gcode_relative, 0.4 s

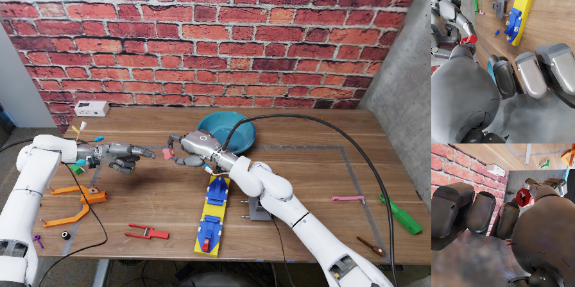R 582 158 223, 17 77 -62, -79 -26 -55, 24, tips -19 -139 246, -17 -173 247, -3 -137 150, 18 -140 143, 34 -151 127. L 575 232 212, -26 -96 -7, 51 -8 -86, 30, tips -45 146 237, -44 183 237, -19 146 142, 0 150 131, 19 159 122. Camera 41 8 890, 66 1 -75, 2 -100 0

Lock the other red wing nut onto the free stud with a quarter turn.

T1 G91 G1 X-0.6 Y-0.6 Z-1.7 A-0.1 B0.2 C-0.1 S0.2
T2 G91 G1 X3.7 Y-1.7 Z2.6 A-2.2 B1.7 C-0.2 S32.0
